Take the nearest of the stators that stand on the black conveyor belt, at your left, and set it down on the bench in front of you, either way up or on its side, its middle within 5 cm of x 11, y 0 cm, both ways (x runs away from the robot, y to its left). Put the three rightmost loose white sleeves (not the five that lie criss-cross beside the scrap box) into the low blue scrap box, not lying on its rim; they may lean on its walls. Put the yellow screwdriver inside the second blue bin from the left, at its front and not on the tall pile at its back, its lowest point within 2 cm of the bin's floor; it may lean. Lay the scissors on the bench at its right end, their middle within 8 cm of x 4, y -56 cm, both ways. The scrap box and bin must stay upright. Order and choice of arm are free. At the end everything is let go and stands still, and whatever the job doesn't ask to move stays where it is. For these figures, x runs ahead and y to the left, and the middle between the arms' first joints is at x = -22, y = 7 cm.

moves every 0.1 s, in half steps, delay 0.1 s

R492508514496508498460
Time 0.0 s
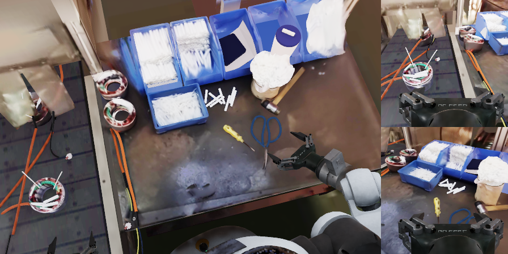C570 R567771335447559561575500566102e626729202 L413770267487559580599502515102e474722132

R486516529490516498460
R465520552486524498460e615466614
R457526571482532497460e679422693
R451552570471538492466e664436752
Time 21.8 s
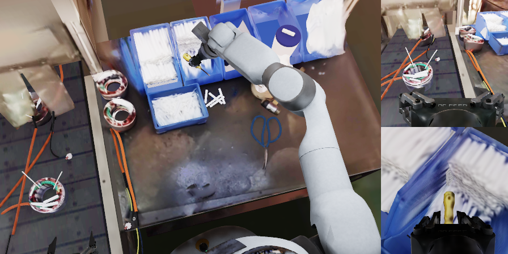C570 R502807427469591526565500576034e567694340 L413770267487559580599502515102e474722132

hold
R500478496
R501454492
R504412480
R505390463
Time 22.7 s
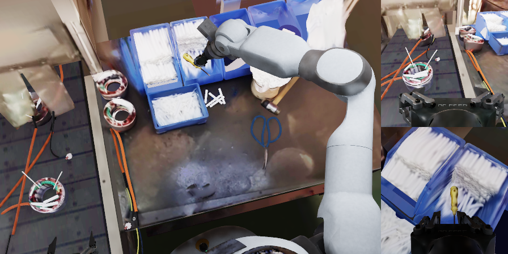C570 R507784413470591528566499575034e590673340 L413770267487559580599502515102e474722132

R561504372493518497500
R575518380488532497500
R581526387486536496500
R583526392488534497500
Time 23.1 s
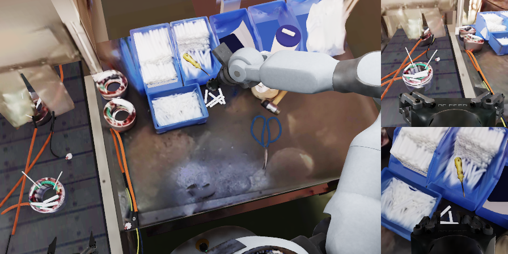C570 R520785390476593528579501562034e608667334 L413770267487559580599502515102e474722132

R585526393488534497500
R587526391488536497500
R584524394488536497500
R585524393488536497500
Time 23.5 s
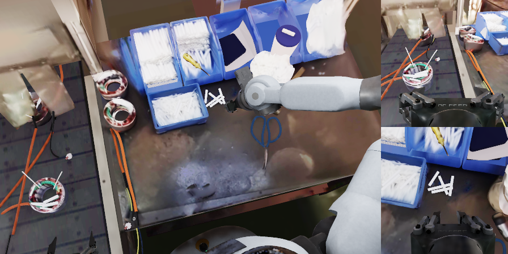C570 R538790370486595527592503539034e622669326 L413770267487559580599502515102e474722132

R586524395488536497500e575536447
R585526393488536497500e576544439
R581526395488538497500
R579526397488536497500
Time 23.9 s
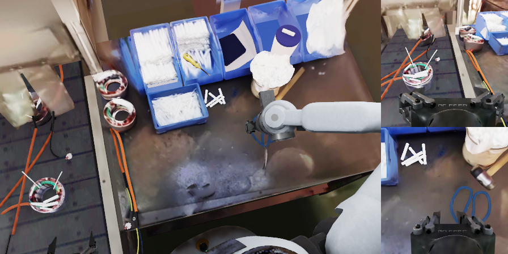C570 R556794351496597523599502512034e636674316 L413770267487559580599502515102e474722132

R563520418490526498500
R547516435492520499500e540522452
R522508468496510500500e522516473
R507504488
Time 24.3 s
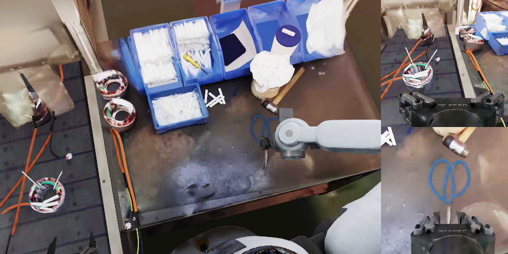C570 R568798337501598518600500494034e645678307 L413770267487559580599502515102e474722132

hold
hold
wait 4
R499518508
R500536515
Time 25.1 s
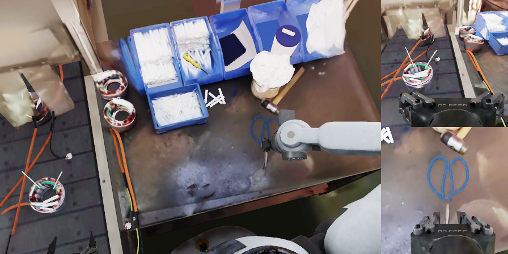C570 R568799336500598518600501494034e645679306 L413770267487559580599502515102e474722132

R505546515499502497500
R506548511
R504544506
R505542504
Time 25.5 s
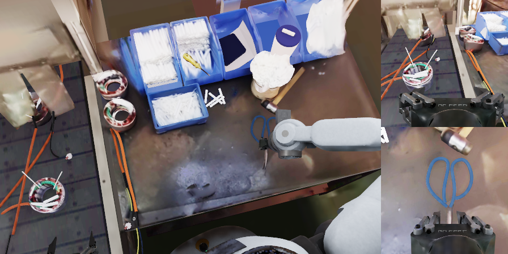C570 R567806340500598518600501493034e642680311 L413770267487559580599502515102e474722132

R504526502500500500466e495514507
R504510500500500500466e501510498
R503502497498502499476
R501500498498500499486
